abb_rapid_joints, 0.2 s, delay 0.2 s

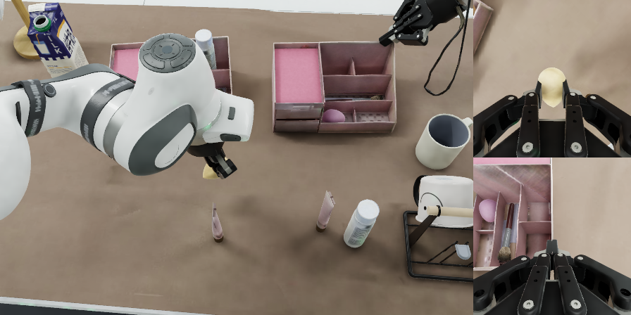R joints -17 46 28 -70 21 112 -97, 740 -228 118, -4 64 -77, 100 6 0, 3. L joints -19 -8 -20 -138 -5 138 15, 412 105 105, 10 -9 -99, -75 -66 -2, 29. Camera -5 -3 863, 50 8 -86, 9 -99 -4
T_ROB_R: MoveAbsJ [-17.1,46.4,28.2,-69.5,21.4,111.9,-97.5], vmax, fine, tool0;
T_ROB_R: g_MoveTo 3.1;
T_ROB_L: MoveAbsJ [-19.4,-7.5,-20.3,-137.6,-4.6,138.3,15.1], vmax, fine, tool0;
T_ROB_L: g_MoveTo 28.7;

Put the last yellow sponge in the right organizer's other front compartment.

T_ROB_R: g_MoveTo 0.1;
T_ROB_L: MoveAbsJ [-20.5,-0.2,-21.8,-127.2,-2.5,136.7,17.6], vmax, fine, tool0;
T_ROB_L: g_MoveTo 0.0;
